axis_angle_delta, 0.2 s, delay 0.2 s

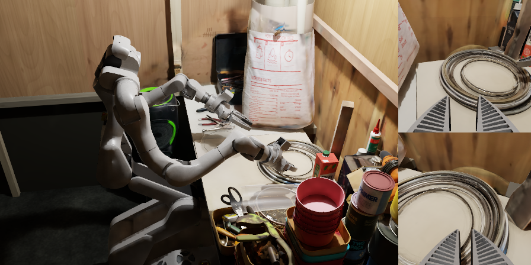R 557 -148 68, 69 34 -64, 44 -90 0, 17. L 415 134 123, 81 -33 -49, -35 -94 7, 42. Base. Camera -46 -1511 1237, 11 82 -56, 99 -13 0

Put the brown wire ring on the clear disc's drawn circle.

right position: 5.0 1.0 -1.7; rotation: -0.37 0.88 0.31 4.7; gripper: 1.2
left position: 2.7 -1.6 -0.7; rotation: 0.46 0.04 -0.89 4.3; gripper: 3.1
base: 0.0 0.0 0.0
